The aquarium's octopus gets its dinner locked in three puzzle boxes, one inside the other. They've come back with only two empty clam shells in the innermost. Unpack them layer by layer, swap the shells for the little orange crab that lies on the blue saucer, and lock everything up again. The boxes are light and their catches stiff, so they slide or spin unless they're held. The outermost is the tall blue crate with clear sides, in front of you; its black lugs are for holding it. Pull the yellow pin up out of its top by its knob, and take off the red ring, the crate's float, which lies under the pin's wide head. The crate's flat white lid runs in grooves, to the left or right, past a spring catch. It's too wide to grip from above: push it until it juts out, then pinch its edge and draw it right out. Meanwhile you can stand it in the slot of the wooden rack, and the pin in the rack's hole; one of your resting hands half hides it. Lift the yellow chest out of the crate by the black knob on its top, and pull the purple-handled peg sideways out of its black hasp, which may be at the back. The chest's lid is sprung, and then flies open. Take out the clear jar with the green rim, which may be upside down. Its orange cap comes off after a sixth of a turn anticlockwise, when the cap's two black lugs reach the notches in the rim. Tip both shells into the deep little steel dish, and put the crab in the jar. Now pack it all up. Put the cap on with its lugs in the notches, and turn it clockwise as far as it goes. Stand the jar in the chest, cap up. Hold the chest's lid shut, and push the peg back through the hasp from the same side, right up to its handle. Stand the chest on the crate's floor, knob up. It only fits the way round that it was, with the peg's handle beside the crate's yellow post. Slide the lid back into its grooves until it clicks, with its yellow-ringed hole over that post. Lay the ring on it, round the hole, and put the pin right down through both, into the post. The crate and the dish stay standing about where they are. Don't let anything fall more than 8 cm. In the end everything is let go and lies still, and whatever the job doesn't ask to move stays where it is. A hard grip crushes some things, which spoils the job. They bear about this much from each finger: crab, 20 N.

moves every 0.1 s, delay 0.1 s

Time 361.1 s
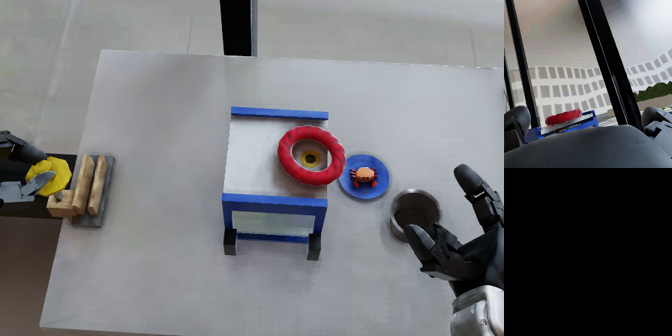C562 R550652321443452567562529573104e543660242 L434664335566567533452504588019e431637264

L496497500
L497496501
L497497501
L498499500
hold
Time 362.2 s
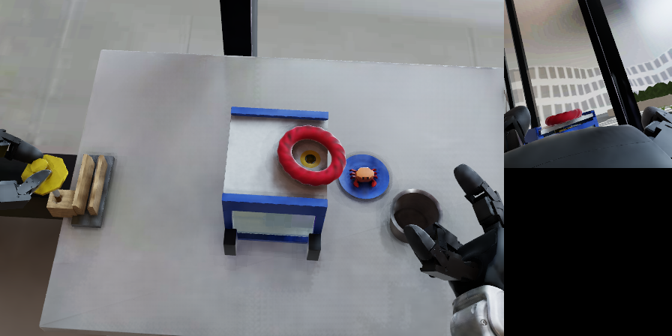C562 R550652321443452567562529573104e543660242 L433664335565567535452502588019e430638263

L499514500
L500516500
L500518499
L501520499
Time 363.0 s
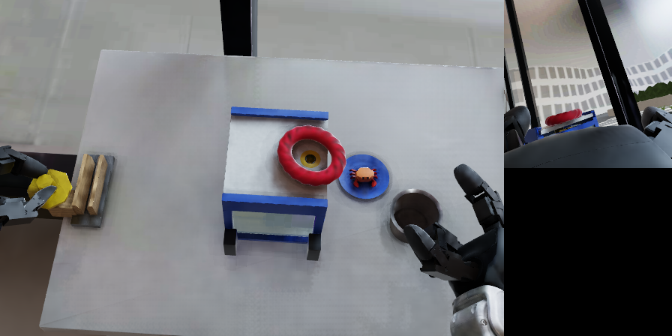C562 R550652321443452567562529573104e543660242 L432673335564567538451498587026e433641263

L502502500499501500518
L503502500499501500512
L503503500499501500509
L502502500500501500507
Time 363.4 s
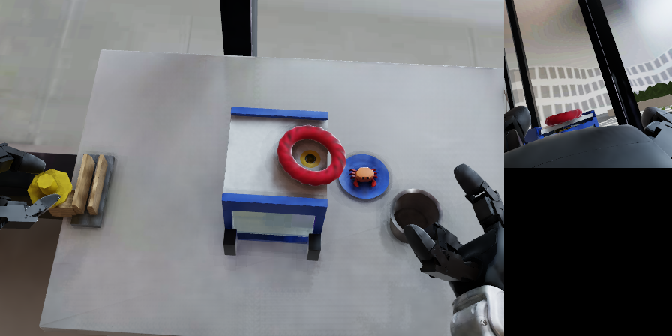C562 R550652321443452567562529573104e543660242 L432673335564567537451498587042e433641264

L501501500500500500506
L501501500500500500506
L501501500500500500505
L493491495500500500505
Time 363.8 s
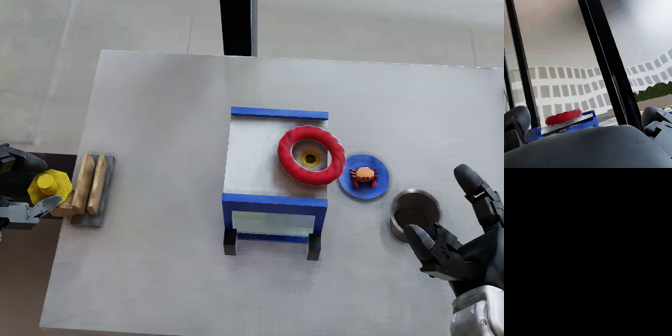C562 R550652321443452567562529573104e543660242 L432673335564567537451498587044e432641263

L485481490500500501505
L490473489501504502505
L499471491502507504505
L516475494503512507510
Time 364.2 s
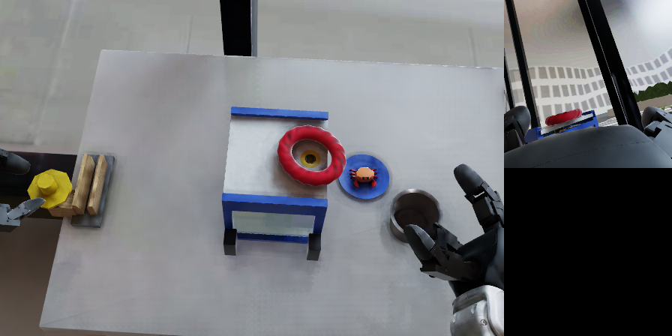C562 R550652321443452567562529573104e543660242 L429668332562570535454496589045e430638260

L528480497503515510510
L536484499503517512513
L536487499502517514511
L536486499503517514512
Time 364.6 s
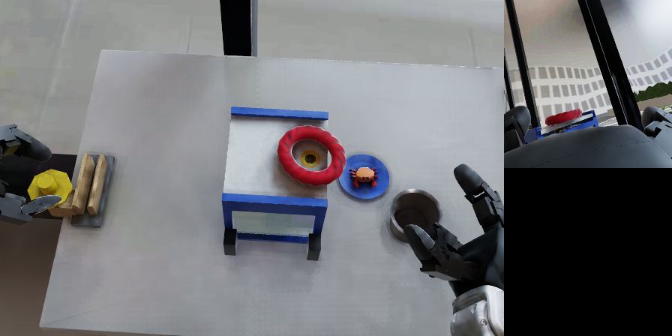C562 R550652321443452567562529573104e543660242 L440660331558577525475488596052e428635260

L536486499503517515511
L536487499502517515512
L536488499502517515510
L536490499502516515512
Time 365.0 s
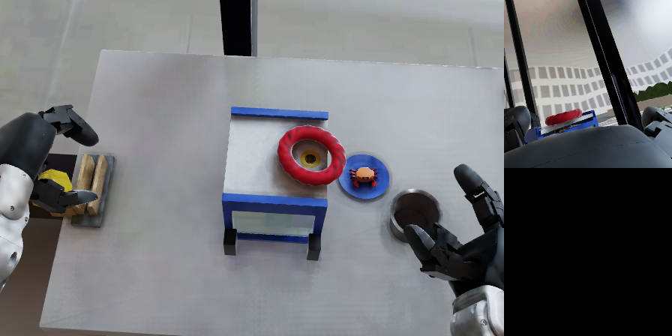C562 R550652321443452567562529573104e543660242 L454654331549586515501482598059e428632264

L536491499502516515510
L523495499501510509508
L523496499501510509510
L529494499502512510510
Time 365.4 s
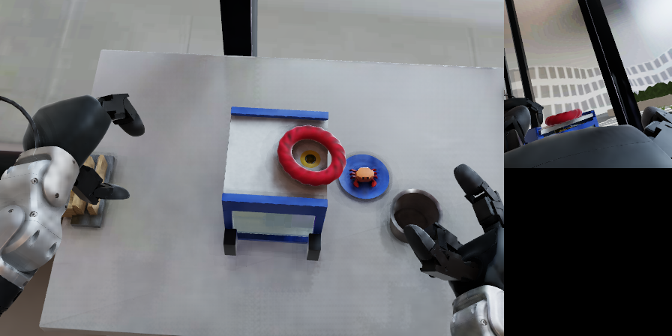C562 R550652321443452567562529573104e543660242 L464652331539591510518481597064e430630269

L524493500503510509508
L524496500502510509510
L530495501502512511509
L526495501502510509508
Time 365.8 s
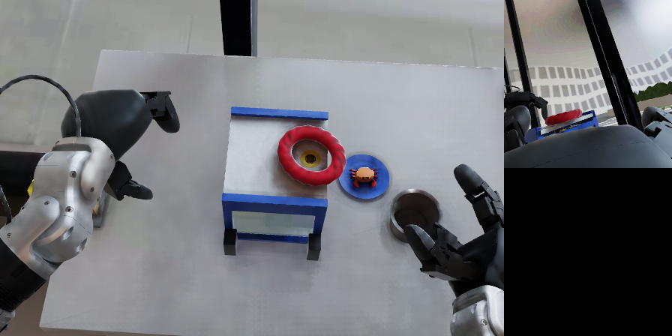C562 R550652321443452567562529573104e543660242 L476649331529595507537482591070e434628275

L525497501502509510510
L530497501502511510509
L527496502502510509508
L525497502502509509510
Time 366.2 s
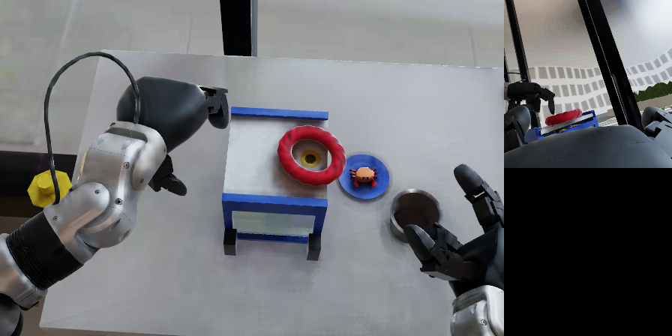C562 R550652321443452567562529573104e543660242 L486648331520598506550485585075e439626281

L530495502502511510509
L527495502502510509508
L527496502502510510510
L530496502502510510509
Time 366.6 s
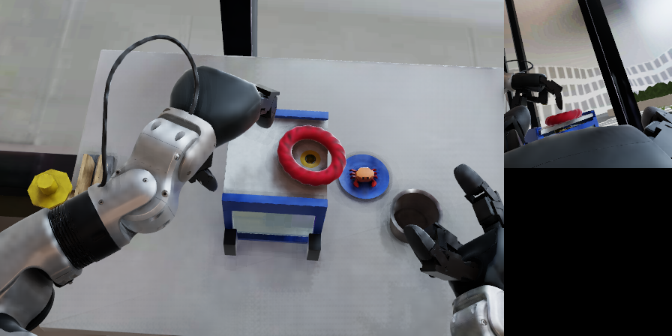C562 R550652321443452567562529573104e543660242 L496646331509599506563490577080e447623286

L527495503503510508507
L521496503502508508509
L519496503502507507508
L520495503502507506507
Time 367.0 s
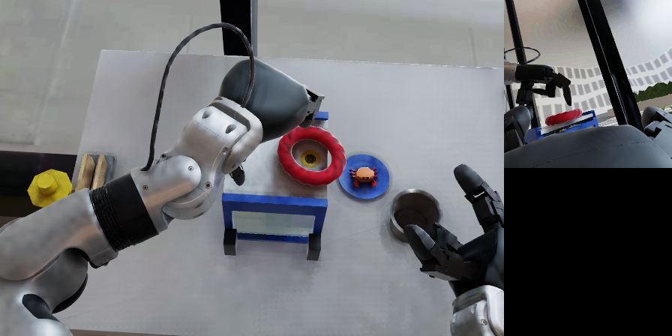C562 R550652321443452567562529573104e543660242 L506645331500600507574495567085e455620290

L515496503502505505506
L511496503501503503505
L509496503501502503506
L509496502501502502506
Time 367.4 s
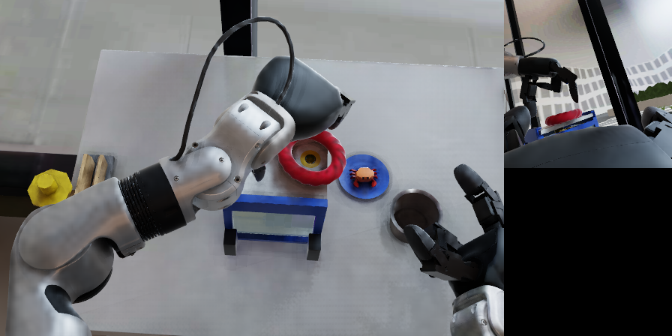C562 R550652321443452567562529573104e543660242 L512645331494599509579500561088e461618291

L509495502501503502506
L508496502501503502505
L509495502501503502500
L507496502
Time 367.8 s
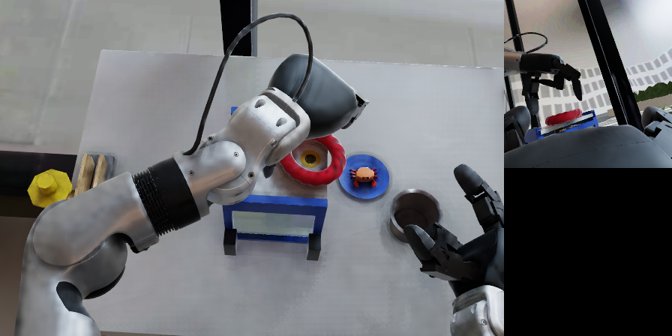C562 R550652321443452567562529573104e543660242 L515645331491599510581502558089e463617292

L504496502
L502497502
L502496501
L502496501
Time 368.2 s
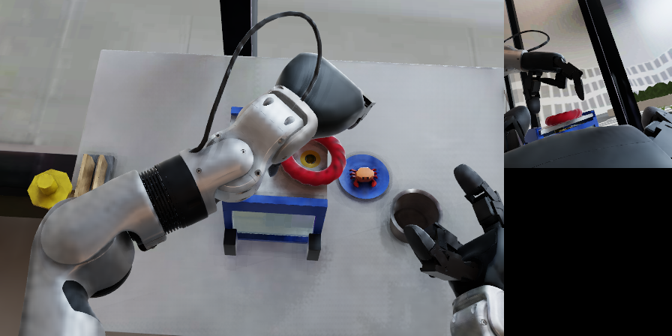C562 R550652321443452567562529573104e543660242 L516645332490599510582503557090e465617292

L502496501
L501497501
L501498501
L501498501
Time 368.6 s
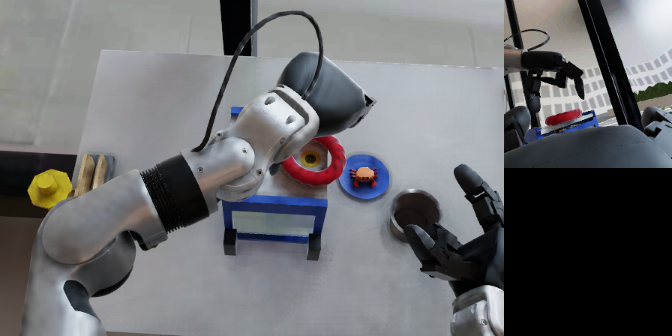C562 R550652321443452567562529573104e543660242 L516644332490599510582502557090e465616292

L500498501
hold
hold
hold
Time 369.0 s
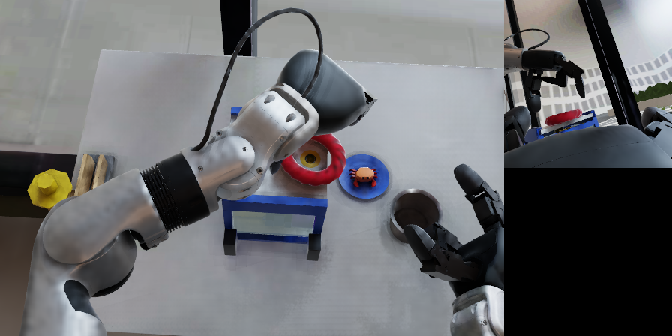C562 R550652321443452567562529573104e543660242 L516644332491599510582502557090e465617292

hold
L501506500
L502511500
L501516500
L499519501
L499519501
L499519501
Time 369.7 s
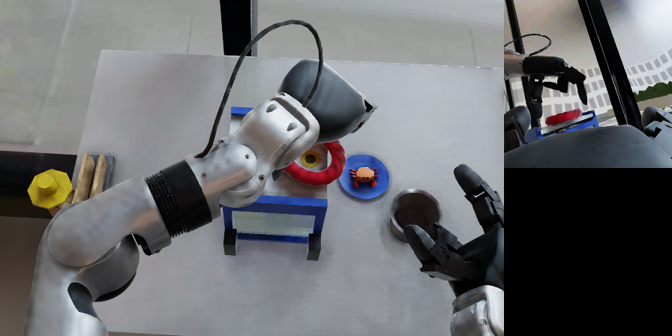C562 R550652321443452567562529573104e543660242 L517648332492599510582501557090e466619292

L499513500501500501463
L499508499501500501463
L500504499500501501473
L500504499500501501488
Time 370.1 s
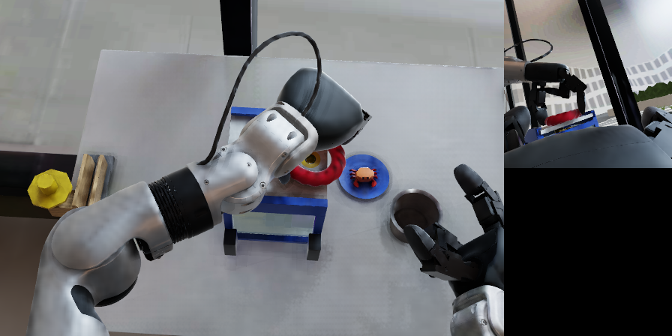C562 R550652321443452567562529573104e543660242 L517651332491599511582501558071e466620291

L499504499500500501488
L499504499500500501488
L498488500
L496472500499500501490
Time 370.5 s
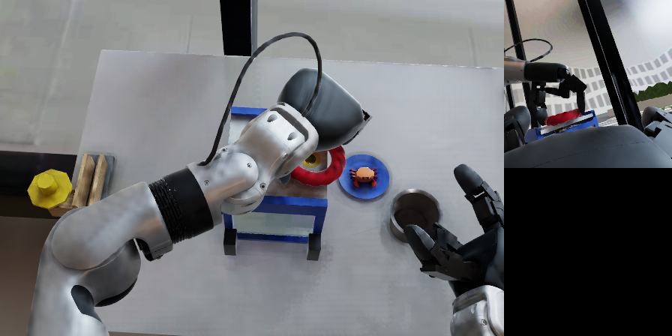C562 R550652321443452567562529573104e543660242 L516651332491599511582501558071e465620291

L487473502499496499490
L479482504499494498490
L469492506499491498490
L465496507500491498490
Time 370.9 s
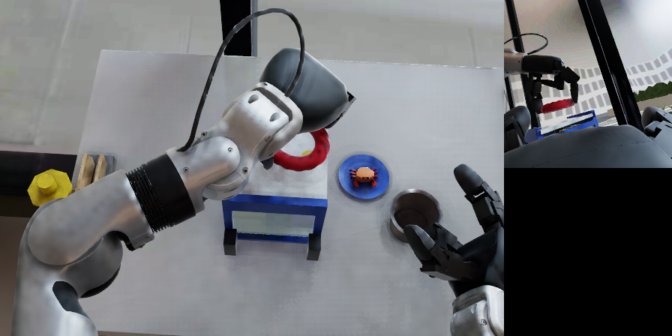C562 R550652321443452567562529573104e543660242 L510644334489599511579502562071e461617291

L463497507500490498490
L477496505500494498490
L477496505500494498490
L471497506500492498490
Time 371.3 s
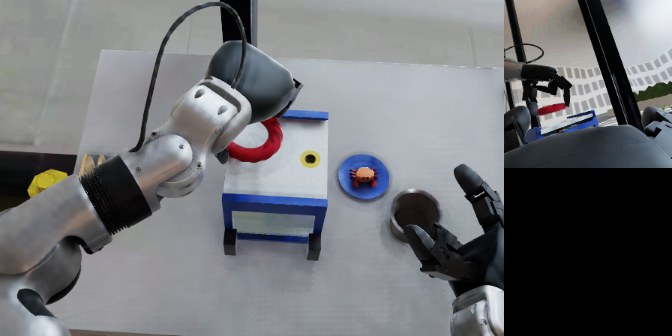C562 R550652321443452567562529573104e543660242 L498644336488599509572502570071e453617290

L462497509500490498490
L475496506500493498490
L477501506501493498490
L473507508501491498490
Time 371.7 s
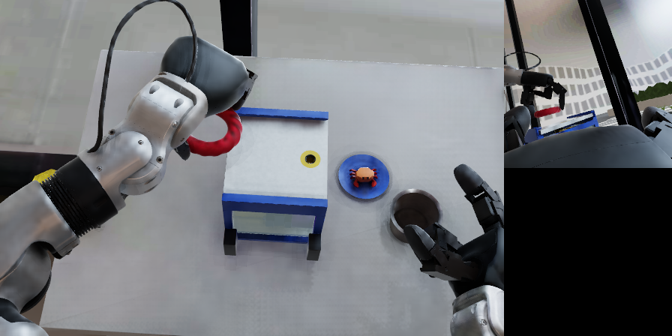C562 R550652321443452567562529573104e543660242 L486645338487599507564503577071e447617287

L471508508501491498490
L477515508501492498490
L480523507501493499490
L482524506501493499490
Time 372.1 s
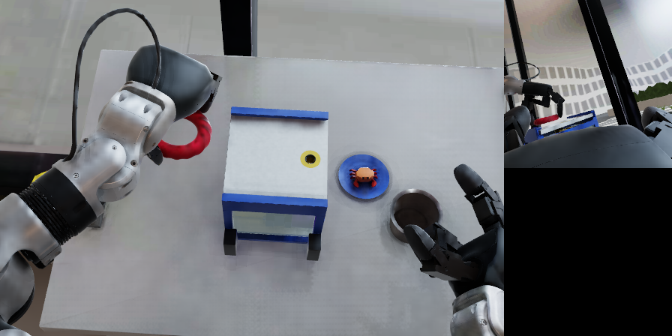C562 R550652321443452567562529573104e543660242 L477651340487599505556503583071e444620285

L486527505502494500490
L490532505502494500490
L490536505502494500490
L492525504502496500490
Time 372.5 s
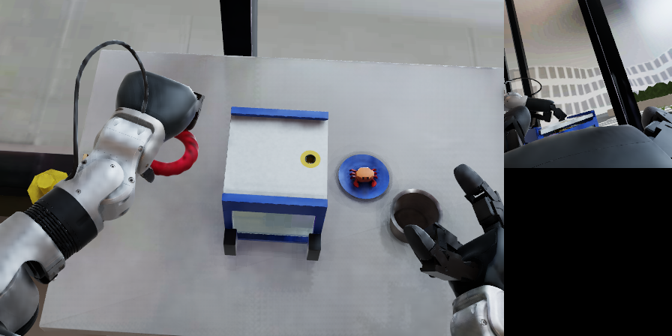C562 R550652321443452567562529573104e543660242 L473663341488599504550502587071e444625284

L492525504501496500490
L493527504501496500490
L493530503501496501490
L493519503501497501490
